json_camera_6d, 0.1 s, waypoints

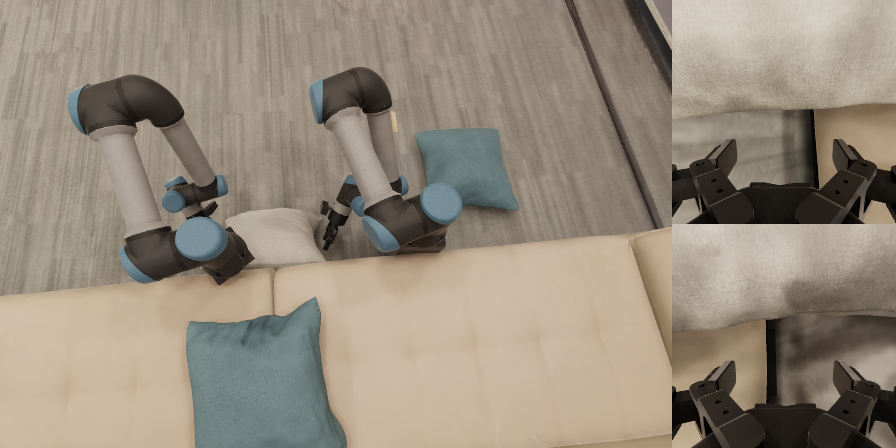R -44 80 1452, -40 84 35, -3 -40 92, 85. L -492 84 1442, 40 83 39, 3 41 -91, 85. Camera 1534, 0 -30 -95
{"right": {"position": [-0.044, 0.080, 1.452], "rotation": [-0.914, -0.362, -0.182, -0.026, -0.396, 0.918], "gripper": 0.085}, "left": {"position": [-0.492, 0.084, 1.442], "rotation": [0.915, -0.379, -0.138, 0.031, 0.408, -0.912], "gripper": 0.085}}

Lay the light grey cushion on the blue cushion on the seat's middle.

{"right": {"position": [-0.049, 0.080, 1.452], "rotation": [-0.915, -0.361, -0.183, -0.027, -0.397, 0.917], "gripper": 0.085}, "left": {"position": [-0.485, 0.086, 1.440], "rotation": [0.917, -0.374, -0.139, 0.020, 0.392, -0.920], "gripper": 0.085}}
